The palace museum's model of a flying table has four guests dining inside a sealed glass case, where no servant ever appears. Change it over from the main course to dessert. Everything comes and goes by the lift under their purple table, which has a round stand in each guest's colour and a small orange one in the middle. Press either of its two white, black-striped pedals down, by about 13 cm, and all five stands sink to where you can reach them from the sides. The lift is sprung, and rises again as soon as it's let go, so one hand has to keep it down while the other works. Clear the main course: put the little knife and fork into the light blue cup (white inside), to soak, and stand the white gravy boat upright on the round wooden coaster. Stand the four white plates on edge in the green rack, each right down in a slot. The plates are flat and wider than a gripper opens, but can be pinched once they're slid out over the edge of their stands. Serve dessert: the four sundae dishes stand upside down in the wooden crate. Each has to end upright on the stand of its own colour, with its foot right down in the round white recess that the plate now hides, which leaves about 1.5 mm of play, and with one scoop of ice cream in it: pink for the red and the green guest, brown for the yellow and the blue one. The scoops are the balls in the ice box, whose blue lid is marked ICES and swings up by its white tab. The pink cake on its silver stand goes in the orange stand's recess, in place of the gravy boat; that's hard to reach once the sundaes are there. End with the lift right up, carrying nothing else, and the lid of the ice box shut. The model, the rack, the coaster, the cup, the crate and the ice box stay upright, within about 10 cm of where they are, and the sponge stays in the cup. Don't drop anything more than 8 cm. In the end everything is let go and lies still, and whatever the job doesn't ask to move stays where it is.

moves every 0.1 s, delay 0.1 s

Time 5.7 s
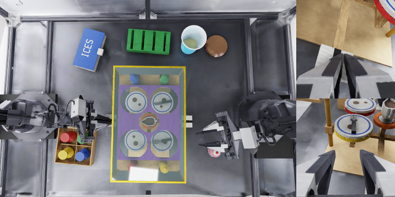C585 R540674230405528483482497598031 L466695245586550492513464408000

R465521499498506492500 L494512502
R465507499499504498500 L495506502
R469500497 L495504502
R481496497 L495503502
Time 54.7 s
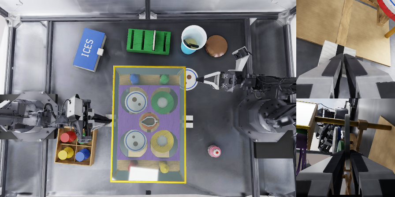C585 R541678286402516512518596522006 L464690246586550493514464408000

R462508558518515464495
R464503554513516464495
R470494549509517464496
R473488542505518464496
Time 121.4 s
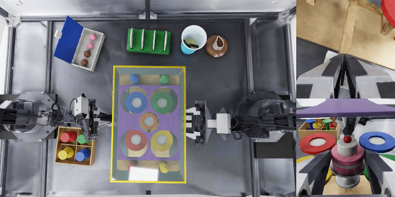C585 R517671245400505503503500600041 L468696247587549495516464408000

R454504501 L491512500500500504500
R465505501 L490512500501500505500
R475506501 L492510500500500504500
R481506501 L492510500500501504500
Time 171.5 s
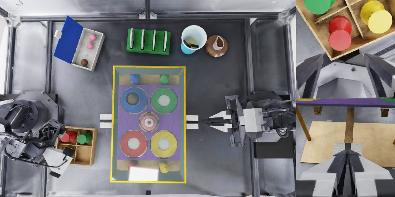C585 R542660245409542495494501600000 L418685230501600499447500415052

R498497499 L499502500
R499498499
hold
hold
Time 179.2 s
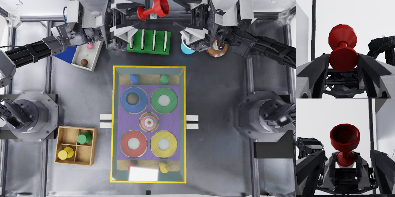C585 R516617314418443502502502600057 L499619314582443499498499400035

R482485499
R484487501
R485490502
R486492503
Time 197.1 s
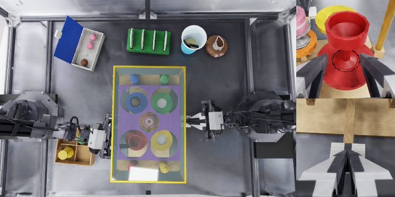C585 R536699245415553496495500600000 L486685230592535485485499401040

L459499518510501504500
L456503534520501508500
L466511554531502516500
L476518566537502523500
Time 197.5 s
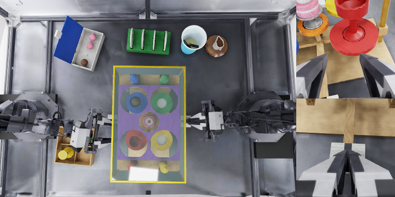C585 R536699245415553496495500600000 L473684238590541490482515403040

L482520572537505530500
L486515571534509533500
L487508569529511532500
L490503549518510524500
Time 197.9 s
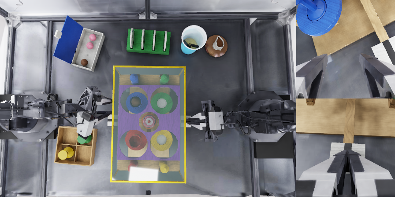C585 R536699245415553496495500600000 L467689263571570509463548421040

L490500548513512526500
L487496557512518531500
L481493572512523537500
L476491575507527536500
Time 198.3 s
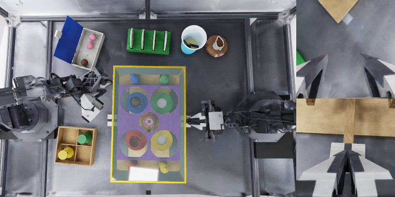C585 R536699245415553496495500600000 L463688282547587514431546444040

L474489573503530535500
L471490572500533532500
L471490572497535530500
L471495571495537528500
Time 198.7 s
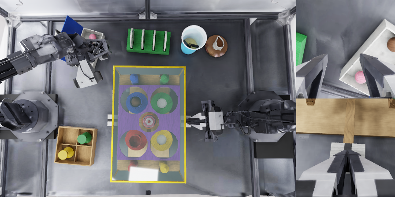C585 R536699245415553496495500600000 L454684308512599509402514483040

L471500570495538527500
L477517551496528520500
L482531534497517513500
L489534516498508506500
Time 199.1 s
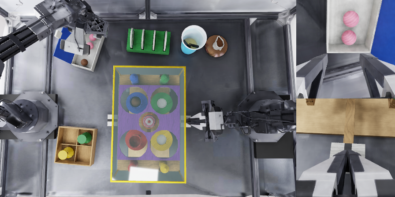C585 R536699245415553496495500600000 L446687330487599505404486523040

L494531508499504503500
L495519502
L495511499
L496505498
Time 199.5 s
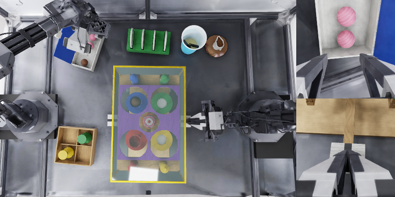C585 R536699245415553496495500600000 L445695334485599506405484528040

L496504498
L496503498
L496503499
L498501499
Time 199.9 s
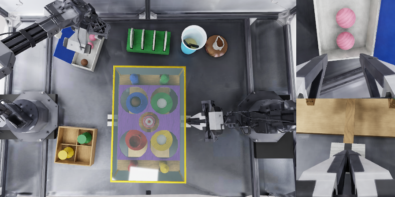C585 R536699245415553496495500600000 L444696333484599506406483529040

hold
hold
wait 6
L498509502
L497518503
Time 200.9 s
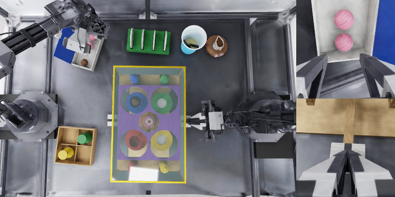C585 R536699245415553496495500600000 L444696333483598505406483529040

L495522504
L495521503
L496520502
L496519501
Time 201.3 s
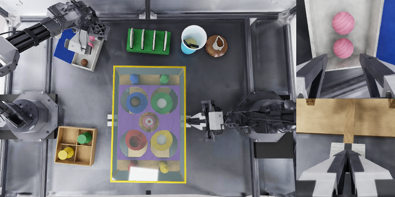C585 R536699245415553496495500600000 L442703334483598505406483529040

L497518500
L497517500
L498511500
L498506500
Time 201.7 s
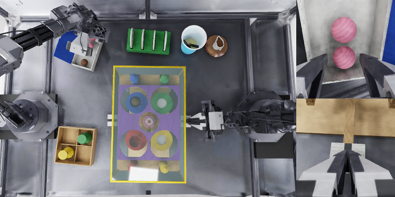C585 R536699245415553496495500600000 L442708335483598505406483529040

L499502500500499500493
L499501500500499500493
L499501499500499500486
L499501499500500500486
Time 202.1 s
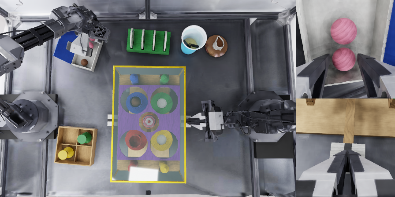C585 R536699245415553496495500600000 L441709335483598505406483529032

L500501499500499500486
L500501499500499500486
L499501499500500500493
L500501499500500500493
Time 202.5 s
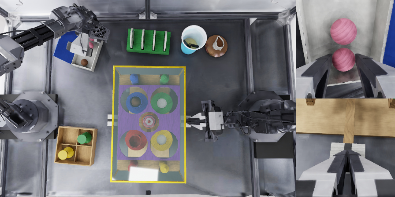C585 R536699245415553496495500600000 L441709335483598505406483529029

L500501499500500500493
L500501499
L500500500
hold
L501490499
L503480498
L506465498
L511452500
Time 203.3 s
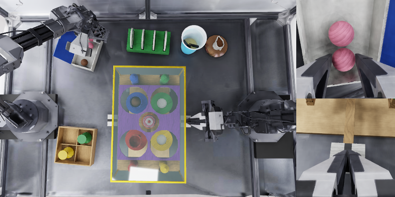C585 R536699245415553496495500600000 L440707334482598503406481528029

L518436495503497495490
L522427488505493492490
L525439468508480483490
L526456451511470476490
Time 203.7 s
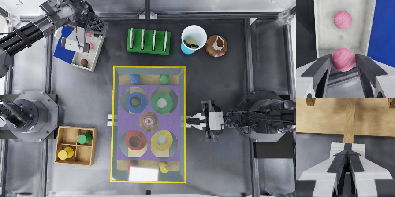C585 R536699245415553496495500600000 L444689331486599504403485519029

L527473437509466469490
L527481431507468466490
L527485429503470462490
L527487427501472459490
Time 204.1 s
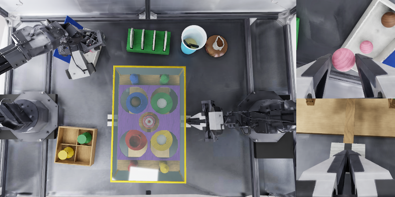C585 R536699245415553496495500600000 L451680310518597515405521477029

L525489428496475457490
L524489428492479456490
L521489431485483456490
L519488433481487456490
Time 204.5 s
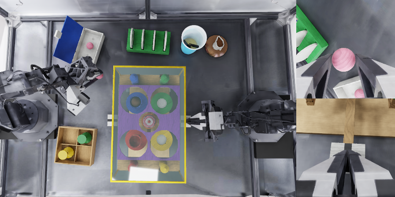C585 R536699245415553496495500600000 L458676284558579521439559447029

L515486437475490458490
L512485438471493460490
L507484440465497464490
L505483441464502467490
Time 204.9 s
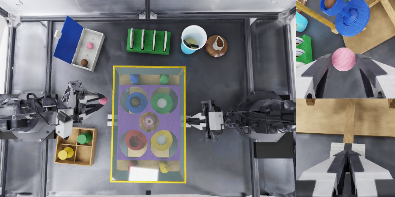C585 R536699245415553496495500600000 L462672261588547511480557420029

L502482441462507472490
L499483441459510477490
L508488451466509484490
L520491459474509489490
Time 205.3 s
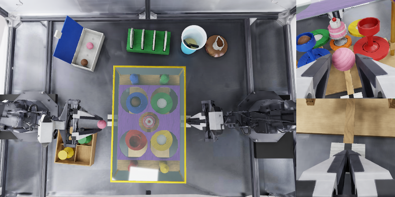C585 R536699245415553496495500600000 L463666242598516490487516402029

L527496474485505495490
L531496486494502497490
L522497492
L512497496
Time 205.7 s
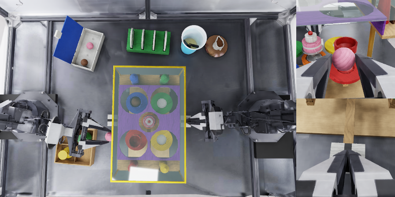C585 R536699245415553496495500600000 L470666233598509483483499402029

L506496497
L504497498
L504497498
L504497498
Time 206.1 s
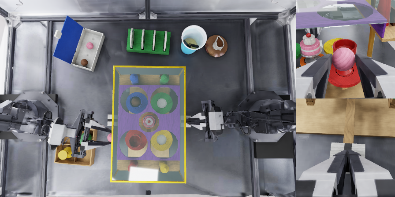C585 R536699245415553496495500600000 L471665233598509482482499402029

L503497498
L502498498
hold
hold
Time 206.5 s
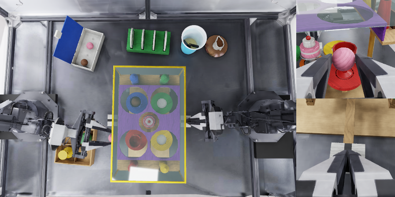C585 R536699245415553496495500600000 L472665233598508482482499402029

hold
hold
L509500498
L519499496
L527498495
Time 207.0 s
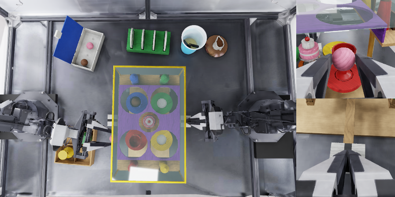C585 R536699245415553496495500600000 L474665232598508482482499402029

L530498495
L528501497
L525501498
L521504500
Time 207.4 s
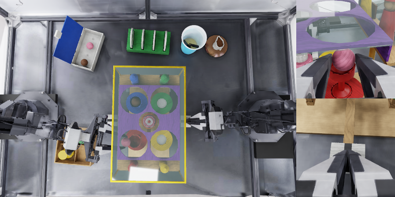C585 R536699245415553496495500600000 L484665229598508481481499402029

L518506500
L512508501
L507510502
L503505503
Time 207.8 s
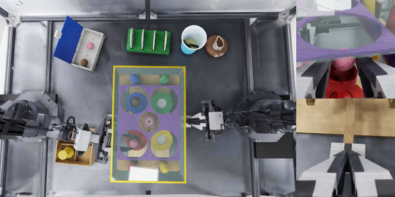C585 R536699245415553496495500600000 L489668228598508481481499402029

L502501504
L501499504
L500498504
L500497503
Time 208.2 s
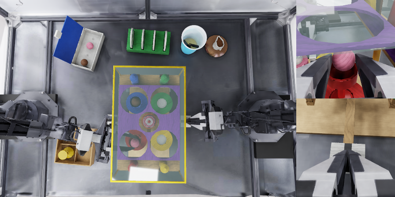C585 R536699245415553496495500600000 L490669228598508481481499402029

L500498503
L500498503
L500498502
L500498501
L500498500
hold
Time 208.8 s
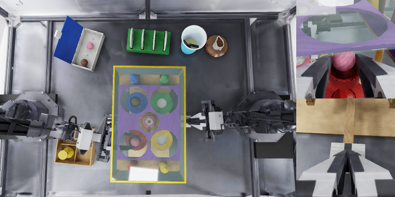C585 R536699245415553496495500600000 L490669229598508482482499402029

L500498500
hold
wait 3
L500500500500500500514
L500500500500500500510
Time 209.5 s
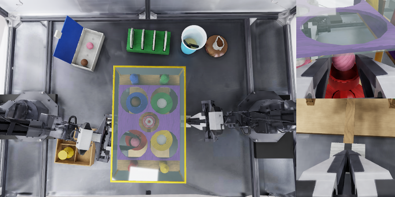C585 R536699245415553496495500600000 L490669229598508482482499402030

L500500500500501500506
hold
hold
hold
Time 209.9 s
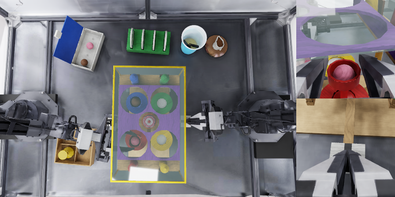C585 R536699245415553496495500600000 L490668229598508481481499402038

L493495501
L487490502
L470493505
L457497506
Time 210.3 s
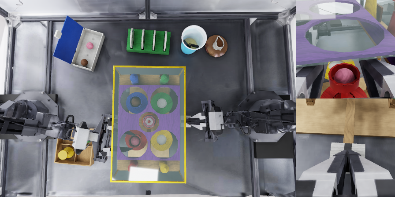C585 R536699245415553496495500600000 L487665230598506481481499402038

L453499500504503508514
L453501493508506515514
R499485500500500502500 L457505488511509522508
R500473500500500503500 L460508485512511525500
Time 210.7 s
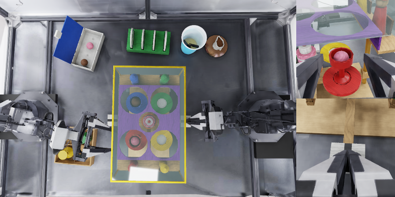C585 R536699245415553496495500600000 L472662230596516479478502402051

R500459500499500505500 L462516487513512531500
R499453500499500506500 L464517488512512535500
R498449500500500507500 L463520493512509540500
R495446500500500508500 L461522498513507543500
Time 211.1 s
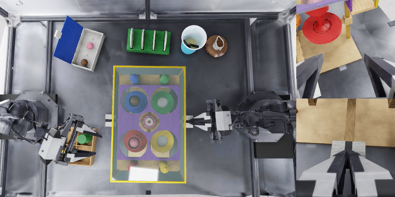C585 R537687244413550495494500600000 L458666227580553472464506407051

R494452499499501507500 L461523502514504544500
R494458500499501506500 L461522503515502545500
R494465499498501505500 L463520502516501545500
R494468499498500505500 L464517500517501545500
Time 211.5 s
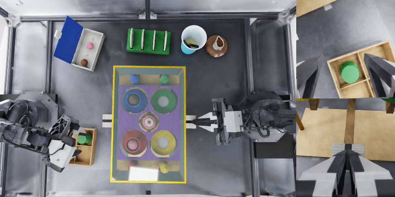C585 R537674244411545495494499600000 L444673228541589482459500409051

R497470500498500504500 L472521499515501536500
R500469501499499504500 L479525498513501527500
R502472503499500503500 L489527498508501515500
R504476503 L495526498504501507500
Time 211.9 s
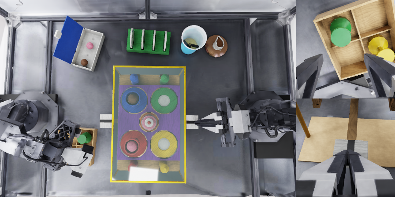C585 R539667244410543493493501600000 L435680228504600497459499409051

R505476503 L498518499502501503500
R506475502501502503500 L496512500501501503500
R503479502501503503500 L496507500501501503500
R499485502502502503500 L496507501501501503500
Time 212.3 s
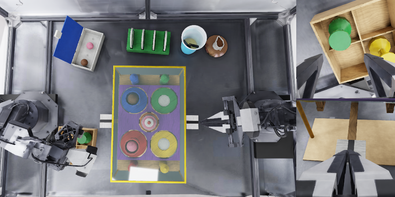C585 R542662244410543493493503600000 L435684228502600499459500409051

R496488501503501502500 L496506501501501503500
R495489500503500502500 L496506501502501503500
R494489499502500503500 L497504500
R494489499501500503500 L497502500
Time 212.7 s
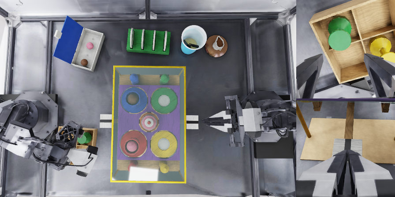C585 R543661245410543495495501600000 L435685228501600499458500409052

R496491499 L498501499
R497495499
R499498500
hold
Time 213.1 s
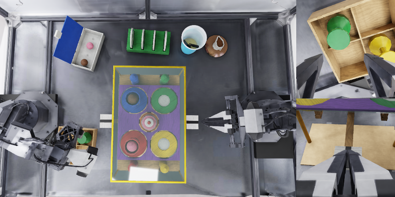C585 R541659245409541495494500600000 L434685228500600500458500409052

hold
hold
hold
L502510502
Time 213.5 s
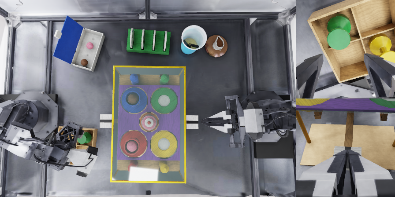C585 R541659245409541495495500600000 L434685228500600500458500409052

L505521503
L505526504
L505526504
L503522503
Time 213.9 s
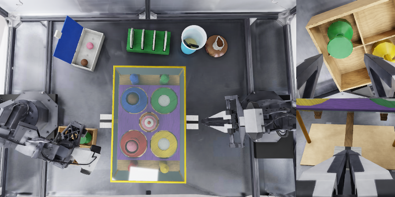C585 R541659245409541495495500600000 L435692228499600500458500409052

L502520502
L502511502
L501505502
L501501502499500500492
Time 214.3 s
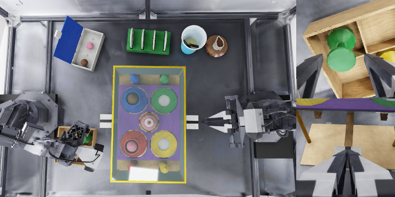C585 R541659245409541495495500600000 L436697228499600500458500409052

L501501502499500500492
L501501502500499500484
L500501502500499500484
L500500501500500500484
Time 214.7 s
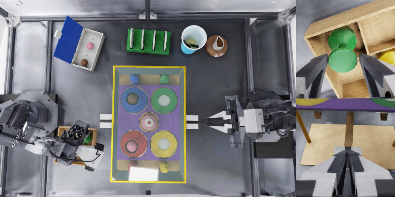C585 R541659245409541495495500600000 L436698229499600500458500409037

L500500501500500500484
L500500501500500500492
L500500501500500500492
L500500501500500500492
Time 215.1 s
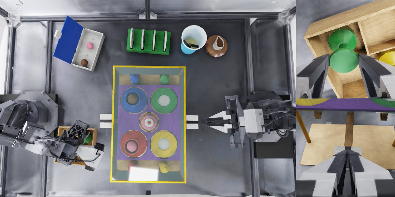C585 R541659245409541495495500600000 L436698229499600500458500409035

L500500500
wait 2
R496493512498504507532 L500491500
R491487525496509513532 L500483501
R489482550494517521523 L501473500
R489482565493522525505 L505467498
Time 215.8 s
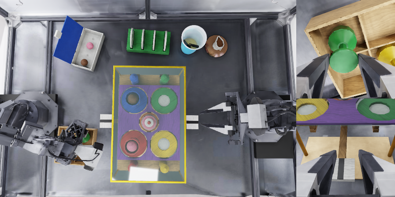C585 R539654250405530500500503600030 L435695230497600501458500409035

R492481574495524527500 L505457497
R495481576497524528500 L505448497
R495479574500520527500 L506444509498497491490
R494476573502516527500 L507444520498493485490
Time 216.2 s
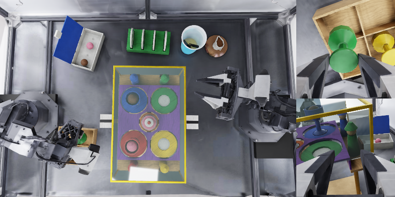C585 R535645275403498525525512596032 L435682230498600501459500409035

R487470569506508527500 L512450541499486475490
R480465565509502528500 L515457555500480467490
R475468560512491527500 L520467565503476463490
R473471556515482525500 L523474568506475463490
